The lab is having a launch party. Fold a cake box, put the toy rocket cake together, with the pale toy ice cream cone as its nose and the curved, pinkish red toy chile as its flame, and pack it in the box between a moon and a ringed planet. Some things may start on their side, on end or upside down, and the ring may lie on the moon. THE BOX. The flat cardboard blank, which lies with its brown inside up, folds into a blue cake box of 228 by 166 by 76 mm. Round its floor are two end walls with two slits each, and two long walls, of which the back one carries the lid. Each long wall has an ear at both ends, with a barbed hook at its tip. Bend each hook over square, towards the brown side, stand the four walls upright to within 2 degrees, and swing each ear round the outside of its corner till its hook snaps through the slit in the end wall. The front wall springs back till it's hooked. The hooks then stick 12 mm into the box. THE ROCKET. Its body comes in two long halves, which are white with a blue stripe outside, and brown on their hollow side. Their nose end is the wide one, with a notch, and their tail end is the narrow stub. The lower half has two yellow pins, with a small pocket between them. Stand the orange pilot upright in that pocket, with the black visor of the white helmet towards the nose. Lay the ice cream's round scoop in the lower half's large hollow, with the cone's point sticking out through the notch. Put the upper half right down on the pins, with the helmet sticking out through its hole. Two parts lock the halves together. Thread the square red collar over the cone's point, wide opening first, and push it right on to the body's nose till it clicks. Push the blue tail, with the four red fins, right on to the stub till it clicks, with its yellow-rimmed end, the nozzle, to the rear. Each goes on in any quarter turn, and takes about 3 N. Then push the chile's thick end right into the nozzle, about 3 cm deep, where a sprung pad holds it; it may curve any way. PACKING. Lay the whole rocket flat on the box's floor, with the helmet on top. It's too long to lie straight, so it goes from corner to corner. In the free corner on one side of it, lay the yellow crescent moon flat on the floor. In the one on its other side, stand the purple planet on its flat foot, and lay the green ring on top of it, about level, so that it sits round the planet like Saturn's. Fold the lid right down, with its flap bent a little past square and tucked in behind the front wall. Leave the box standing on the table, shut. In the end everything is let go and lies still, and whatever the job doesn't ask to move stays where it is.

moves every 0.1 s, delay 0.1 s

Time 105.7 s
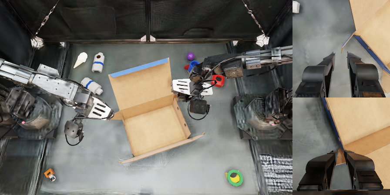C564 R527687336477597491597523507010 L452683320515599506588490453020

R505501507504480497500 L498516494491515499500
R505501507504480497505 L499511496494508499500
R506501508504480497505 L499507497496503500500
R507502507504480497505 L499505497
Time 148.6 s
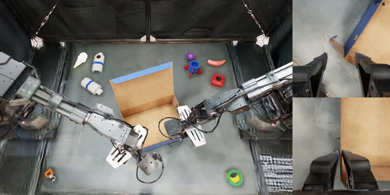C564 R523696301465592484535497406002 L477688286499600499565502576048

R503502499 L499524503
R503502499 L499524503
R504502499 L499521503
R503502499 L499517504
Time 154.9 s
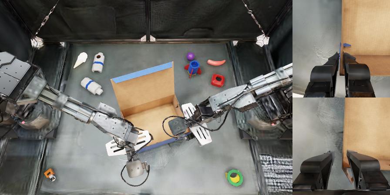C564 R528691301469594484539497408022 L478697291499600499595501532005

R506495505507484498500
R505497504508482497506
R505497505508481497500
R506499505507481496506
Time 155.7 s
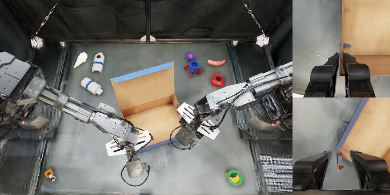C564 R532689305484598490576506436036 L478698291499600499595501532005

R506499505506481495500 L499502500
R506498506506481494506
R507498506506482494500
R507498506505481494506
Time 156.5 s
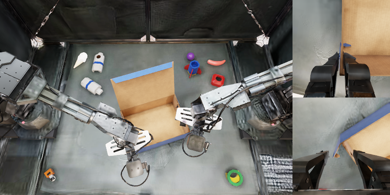C564 R536688309500600499597500477048 L478698291499600499595501532005

R502523500500497498500
R504519500
R505518500
R505518501
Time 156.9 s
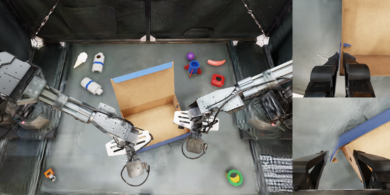C564 R535694309501600499598499481048 L478698291499600499595501532005

R506516501
R506512502
R506509502
R506508502501499498494
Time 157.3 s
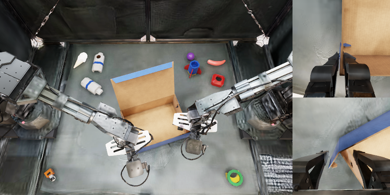C564 R535697309501600499598499481048 L478698291499600499595501532005

R505506503501499499494 L499502501
R504504503501498499490
R503504504500497499492
R504504504500493498490
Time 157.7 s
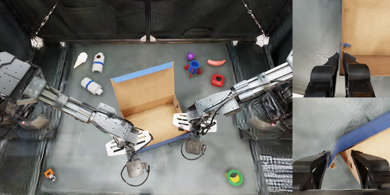C564 R535698309500600499599500483038 L478698291499600499595501532005

R503504505501490498494
R502502505501488499491
R501502506501487499494
R499501506500486500491
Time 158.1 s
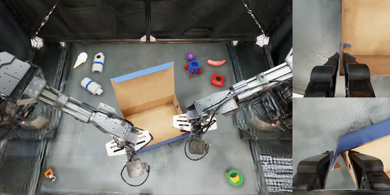C564 R535699309501600499600499497026 L478698291499600499595501532005

R499501506500486500493
R498501505500486500490 L499502501
R498501504501486500494
R498501503501488499493
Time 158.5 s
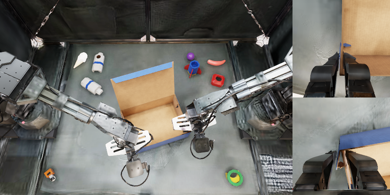C564 R534699310501600499599499516015 L478698291499600499595501532005

R498500503501490499495
R498500502500491500495
R499500502500492500500
R499500503500495500500
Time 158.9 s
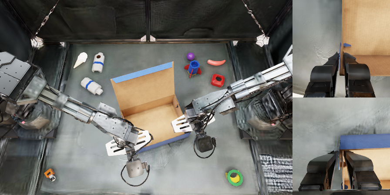C564 R533699310502600500595498530007 L478698291499600499595501532005

R500500502
R500500503500500500495
R500500503500500500495
R500500502
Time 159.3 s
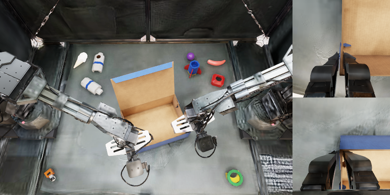C564 R533699310502600500595498533005 L478698291499600499595501532005

L499502500
R500500502 L500502500
R500500502
hold
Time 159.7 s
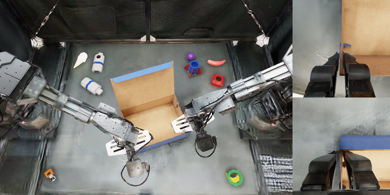C564 R533699311502600500594498533005 L478698291499600499595501533005

hold
hold
hold
L499502500
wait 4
R498499504500502500496 L497500506500502500496
R497499507500503500496 L494500513501504501496
R494498513500506500496 L490500524501506501496
R492498517500508500496 L487500532501508500496
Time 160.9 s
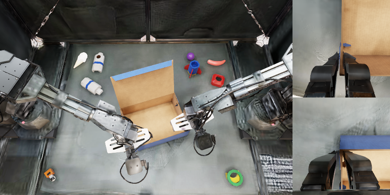C564 R532699312502600500595498531005 L477698294499600499595502530005

R491498519500509500496 L486499536500509500496
R491499519500509500496 L486500536500509500496
R490499518500509500496 L486500535500509500496
R489499518500508500496 L487499535500509499496
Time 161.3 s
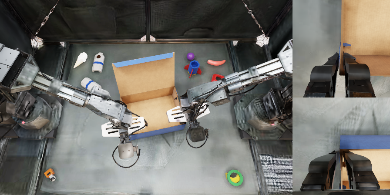C564 R529699319502600500598498520005 L472698307498600499598502520005

R489499518500509500496 L487499536501509499496
R490500517500508500496 L488500534501508500496
R492499511500505501496 L492500523501506500496
R494499508500504500496 L494499518500505500496
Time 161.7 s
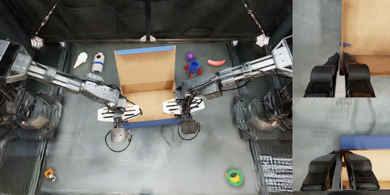C564 R526699326502600500599498510005 L468698319498600499599502511005

R494499507500504500496 L494499516500505500496
R494499507500504500496 L494500516500505500496
R494499506500503501496 L495500514500504499496
R496499505500503501496 L496500511501503499496
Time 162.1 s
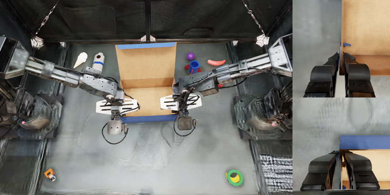C564 R524699329502600500600498506005 L466698325498600499600502506005

R496499503 L497500508501503499496
R496499503500502500496 L497500507500503500496
R497499503 L497500508500503500496
R497499503500502500496 L497500508
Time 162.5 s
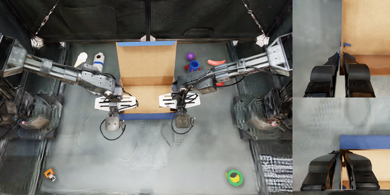C564 R523699331502600500600498503005 L465698328499600499600501503005

R498500503 L498500507500502500496
R498499501 L499500504
hold
hold
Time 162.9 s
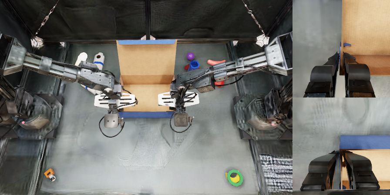C564 R523699332502600500600498501005 L464698330499600499600501502005

hold
R499500499500500500514 L500500500500501500514
hold
hold
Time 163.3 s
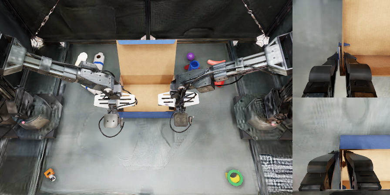C564 R522699332502600500600498501012 L463698330498600499600502501012

R500499498500500501491 L501499500500500499492
R500500498500500501490 L501499499500501499491
R500500499500500500495 L502499499500501499495
R501500498 L502498500
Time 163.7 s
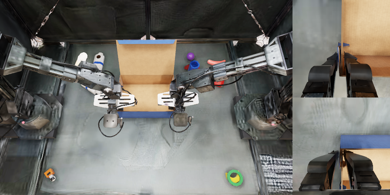C564 R522699332502600500600498501007 L463698331498600499600502501008

L502498499
hold
R500500499500500500510 L502498499500500499509
R501500499500500500510 L502498500500500499509
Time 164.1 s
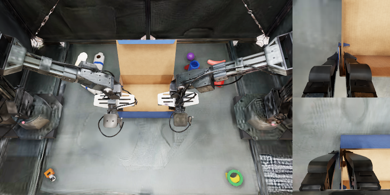C564 R522699332502600500600498500009 L463698331498600499600502500009

R501500499500500500506 L501498499500500500506
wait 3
R501499499
R501498500 L501498500
R500489500 L500490500
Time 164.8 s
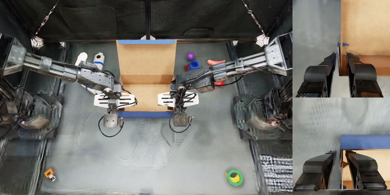C564 R522699332502600500600498500016 L463698331498600499600502500017

R500482499 L500482500
R499473500 L500475500
R496467500 L500471500
R495471501 L490473509499496499500
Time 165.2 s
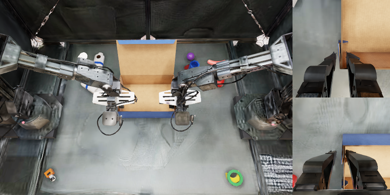C564 R524694332503600500600497500016 L464692331498600499600502500017

R495477500 L481478517499492498500
R495486500 L473487526498488498500
R495491500 L467497529498486499500
R495495501 L467502528498486499500
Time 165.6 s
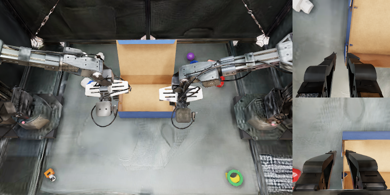C564 R524688332503600500600497500016 L458683336502600498600498509017

R495495501 L466504527498486499500
R495495500 L466506527498485499500
R495495500 L470507523498486500500
R497497500 L470509523498486500500
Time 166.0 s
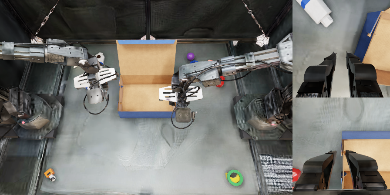C564 R523687332503600500600497500016 L448683346506600497596495526017

R498498501 L468511524497484500500
L473510520497487500500
L473512520497486501500
L470514521497484501500
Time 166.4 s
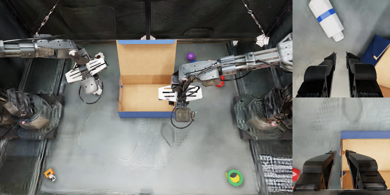C564 R522687332502600500600498500016 L439684354508600497590494543017

L476512515498488501500
L480511512498489502514
L481512510497490502514
L480513512497489502520
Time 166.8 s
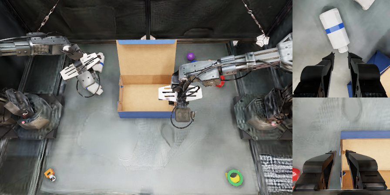C564 R522687332502600500600498500016 L432686360510599497583494555026

L480513513497489502514
L481513511497489502520
L481514510496489502514
L480515510496489503513
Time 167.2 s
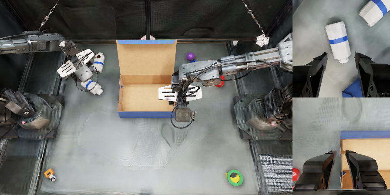C564 R522687332502600500600498500016 L427688365510599497575495566051

L481515509496490503507
L484514507496491503500
L486514504496493503500
L489512502496495502500
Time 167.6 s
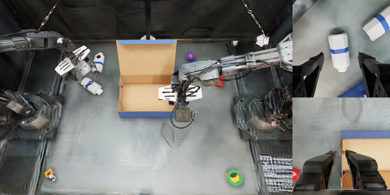C564 R522687332502600500600498500016 L422690369510599496568496574061

L489512500496496502500
L490511500496496502500
L490512501496495502500
L490512500496495503500
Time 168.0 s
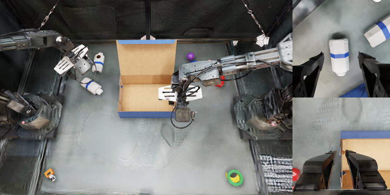C564 R522687332502600500600498500016 L420691371510599495564498577061

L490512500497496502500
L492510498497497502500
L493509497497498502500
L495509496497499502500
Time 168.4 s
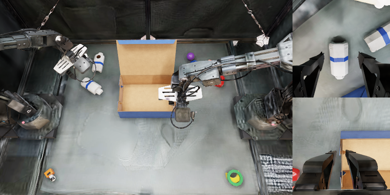C564 R522687332502600500600498500016 L419692372510599495561498579061

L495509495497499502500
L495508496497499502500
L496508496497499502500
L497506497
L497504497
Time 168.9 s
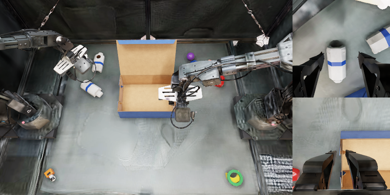C564 R522687332502600500600498500016 L418694371509599493560501580061

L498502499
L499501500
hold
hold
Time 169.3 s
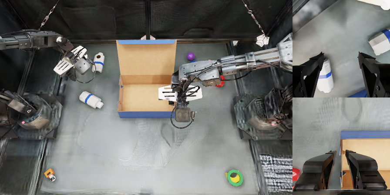C564 R522687332502600500600498500016 L418694371508599492560501580061

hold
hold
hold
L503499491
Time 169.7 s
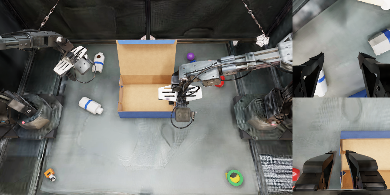C564 R522687332502600500600498500016 L418694371508599492560501580061

L505499482500498500500
L507497470501497500500
L508496462501497500500
L507497464
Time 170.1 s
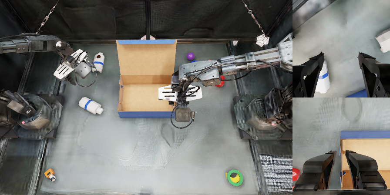C564 R522687332502600500600498500016 L419694364508599492556502583061

L503499466501499499500
L500499471501498499500
L500499475500498499500
L500500479
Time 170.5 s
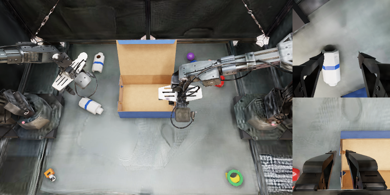C564 R522687332502600500600498500016 L419693353508599493553502585061

L500500482500499500500
L500500488
L500500490
L499500491
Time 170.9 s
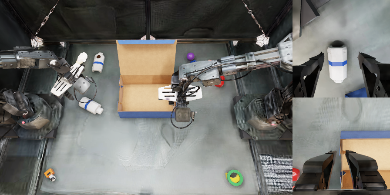C564 R522687332502600500600498500016 L419694348508599493551502586061

L499501490500500500500
L499501491
L499500491500499500500
L499500491
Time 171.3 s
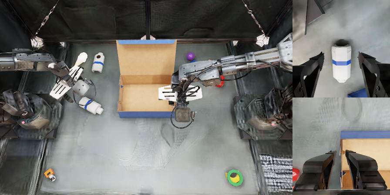C564 R522687332502600500600498500016 L418694345508599493550502587061

L500500494
L500501497
hold
hold
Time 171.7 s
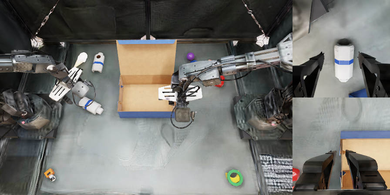C564 R522687332502600500600498500016 L418694343508599493549502587061

hold
R498499497499499504500 L507503497
R497499494498499507500 L514507495
R495498490497499513500 L521511494
R495497487497500518500 L526513494
R494496483497500520500 L521512497
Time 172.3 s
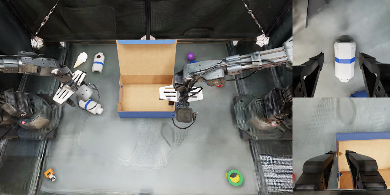C564 R520686330490599497600510500016 L422697341507599492549503587061

R492497480496500521500 L514511499
R492497479496499521500 L510512501
R492497479496500521500 L507514500
R493497480496500521500 L504517499
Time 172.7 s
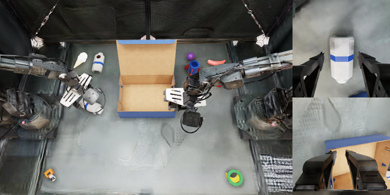C564 R517683324464593493593536499016 L426702341508599493550502587061

R493496480497500521500 L503519498
R492497479497501520500 L502516498
R491497477497500520500 L501512499
R492496477497501521500 L501506499
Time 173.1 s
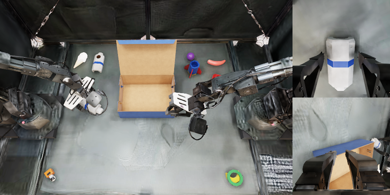C564 R512680317438578490579562497016 L427708341508599493549502587061

R493496479497502521500 L500503499
R492495477498501521500 L500501499500501500490
R491495476499501520500 L500501499500501500490
R492498476500501519500 L500501499500501500481
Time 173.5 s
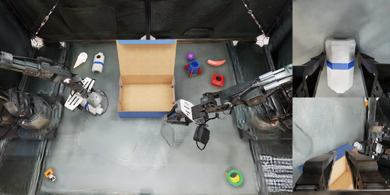C564 R508677310421560489561579494016 L427709341508599493548502587054

R493500477500502519500 L500500499500501500485
R494501480501502517513 L500500499500501500485
R494500483502502515513 L500500499500501500485
R495502485502502512521 L501494499500501499485
